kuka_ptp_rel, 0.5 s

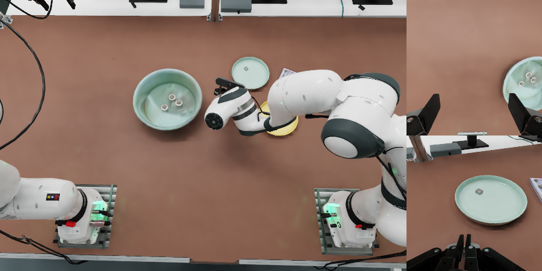R joints 50 42 3 -103 -79 130 136, 523 -80 33, 72 -26 -64, -35 -94 -1, 8. L joints 2 8 0 -88 -3 97 0, 612 523 417, 3 -5 -100, 1 -100 5, 89. Camera -55 37 1038, 33 1 -94, 1 -100 -1

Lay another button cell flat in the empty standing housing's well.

R: PTP_REL {A1 0.20, A2 0.04, A3 -0.12, A4 0.06, A5 0.12, A6 0.01, A7 -0.03}
R: GRIP(8.1)
